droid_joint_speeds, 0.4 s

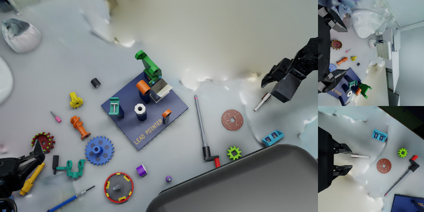R joints -64 -78 110 -93 12 -16 41, 288 -414 66, -6 17 -98, 85 52 4, 41. L joints 25 16 28 -153 6 74 -37, 355 332 284, 79 -21 -58, -27 -96 -1, 107. Camera 164 42 907, 23 -9 -97, -36 -93 0

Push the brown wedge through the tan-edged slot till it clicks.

[0.24, 0.00, -0.24, 0.04, -0.06, 0.05, 0.07, 0.63, 0.00, 0.00, 0.00, 0.00, 0.00, 0.00, 0.00, 0.00]
